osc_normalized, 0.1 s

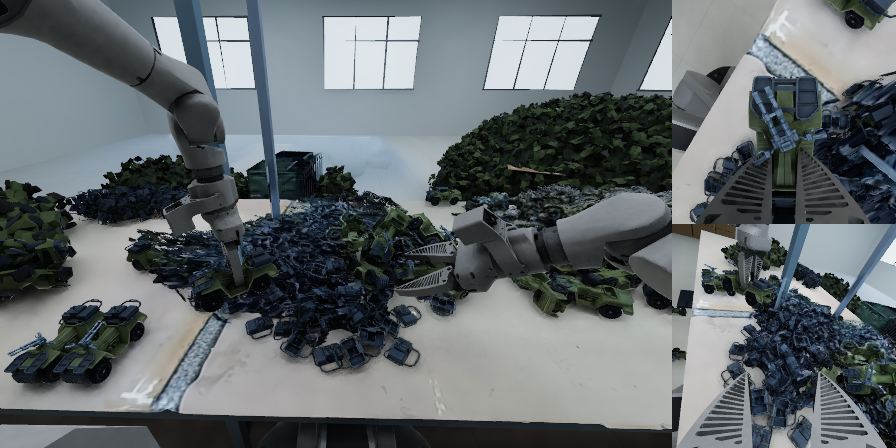R 223 -127 252, 49 66 -57, 87 -40 30, 85. L 277 261 201, 0 -6 -100, 84 55 -3, 29. Base. Camera -241 26 605, 89 0 -46, 0 -100 0

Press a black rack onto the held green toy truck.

[0.000, 0.000, 0.000, 0.000, 0.000, 0.000, -0.44, -0.014, 0.069, -0.008, 0.017, 0.012, 0.061, 1.00, 0.000, 0.000, 0.000]
